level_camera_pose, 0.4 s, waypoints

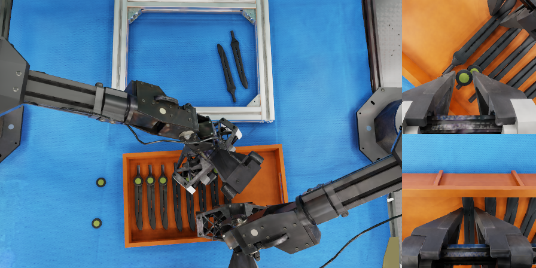R 96 770 -23, 0 99 11, -100 1 -8, 12. L 67 746 71, 32 91 -28, -65 0 -76, 20. Camera 787, 4 98 19, 100 -4 0
R524692244500599511400501492012 L517686268532591472435500424020

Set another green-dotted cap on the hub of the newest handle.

R524692244500599511400501492005 L518684268534590473435501424013
